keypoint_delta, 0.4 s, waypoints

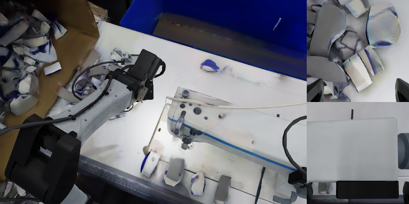R 362 503 104, 16 89 44, 94 0 -35, 98. L -71 713 390, -15 85 50, 99 12 9, 78. Camera 812, 0 90 43, 100 0 0

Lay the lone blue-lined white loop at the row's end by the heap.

R500500500496500501504500498 L523505569518504488510524468
